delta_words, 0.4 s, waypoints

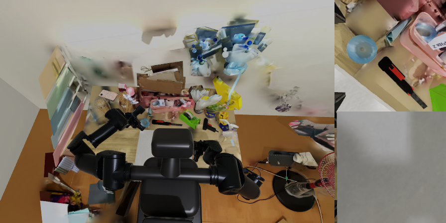R 163 1316 370, -31 95 1, 5 0 100, 107. L -216 1225 570, 34 90 29, 64 0 -77, 106. Camera 1318, -1 88 48, 100 2 0

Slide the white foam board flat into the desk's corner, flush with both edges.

R left 89 up 1 away 6 ccw 1 tipleft 2 L right 0 tipaway 0 open 1
